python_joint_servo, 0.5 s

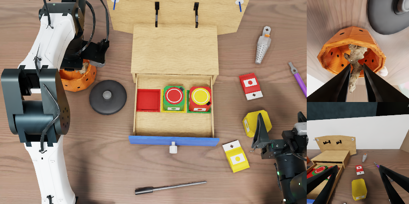R joints -2 1 1 -5 -6 1, 242 -245 193, 100 5 -7, 5 -100 -3, 91. L joints -2 130 107 -66 -16 87, 441 293 79, 1 27 -96, -100 -5 -2, 29. Camera 11 34 915, 35 2 -94, 1 -100 -2
right.servo_j([-0.042, 0.013, 0.019, -0.080, -0.110, 0.018])
right.gripper.move(0.091)
left.servo_j([-0.030, 2.275, 1.866, -1.157, -0.279, 1.520])
left.gripper.move(0.029)

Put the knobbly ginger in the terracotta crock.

left.servo_j([-0.029, 2.288, 1.787, -1.085, -0.253, 1.503])
left.gripper.move(0.023)
